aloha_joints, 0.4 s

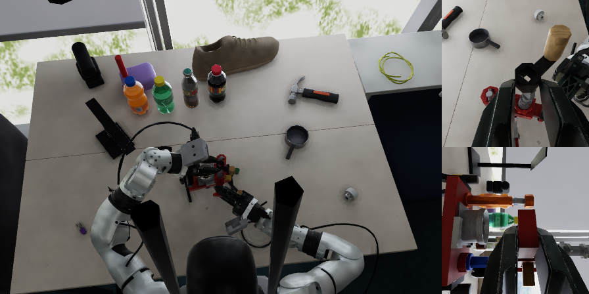R joints -34 -55 58 -26 -39 10 -12, 291 1 146, 62 79 2, -4 0 100, 12. L joints -87 54 -44 6 -54 46 -57, 318 4 244, 10 -85 -52, -100 -9 -3, 19. Camera -27 12 1047, 44 -3 -90, -8 -100 -1
[-1.516, 0.940, -0.767, 0.108, -0.939, 0.804, -0.995, 0.24, -0.591, -0.963, 1.020, -0.450, -0.677, 0.173, -0.210, 0.15]

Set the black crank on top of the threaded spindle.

[-1.450, 0.968, -0.767, 0.043, -0.888, 0.687, -0.999, 0.00, -0.592, -0.964, 1.020, -0.449, -0.677, 0.172, -0.211, 0.00]
